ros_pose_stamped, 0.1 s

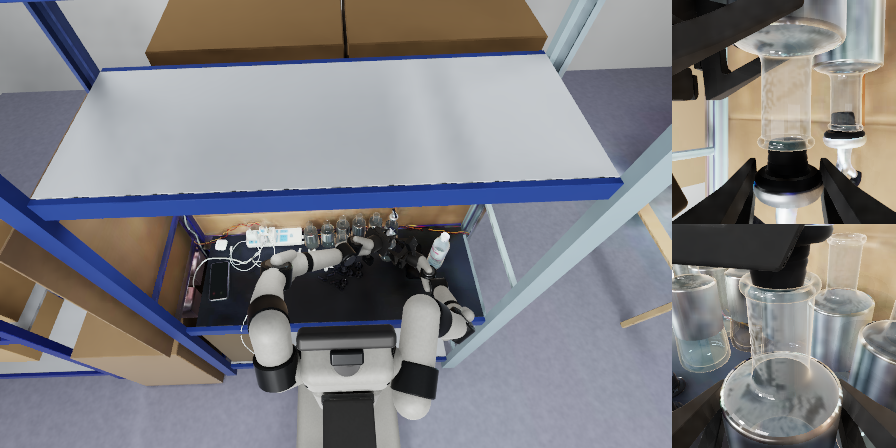R 524 -186 93, 63 78 -8, 78 -63 0, 56. L 523 -180 172, 61 -66 -43, 73 68 -1, 33. Camera -182 6 1332, 55 1 -84, -2 -100 -3
right_pose: {position: {x: 0.5240, y: -0.1860, z: 0.0929}, orientation: {x: -0.662, y: -0.316, z: -0.613, w: 0.294}}
right_gripper: {position: 0.0560}
left_pose: {position: {x: 0.5227, y: -0.1801, z: 0.1722}, orientation: {x: 0.337, y: 0.777, z: -0.215, w: 0.486}}
left_gripper: {position: 0.0330}

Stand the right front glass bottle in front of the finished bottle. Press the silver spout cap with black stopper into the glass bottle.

right_pose: {position: {x: 0.5241, y: -0.1860, z: 0.0929}, orientation: {x: -0.663, y: -0.316, z: -0.613, w: 0.294}}
right_gripper: {position: 0.0148}
left_pose: {position: {x: 0.5229, y: -0.1809, z: 0.1696}, orientation: {x: 0.335, y: 0.776, z: -0.217, w: 0.488}}
left_gripper: {position: 0.0000}
